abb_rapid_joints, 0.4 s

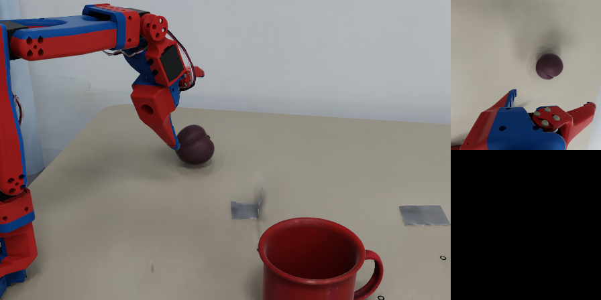R joints -53 5 3 62 18, 156 211 78, 20 28 -94, 31 89 34, 92. Camera 244 -393 359, -5 89 -45, 100 6 0
MoveAbsJ [-53.0,4.5,2.8,61.7,18.3], vmax, fine, tool0;
g_MoveTo 91.8;

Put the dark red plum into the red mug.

MoveAbsJ [-55.7,19.4,-16.6,68.6,24.5], vmax, fine, tool0;
g_MoveTo 91.3;
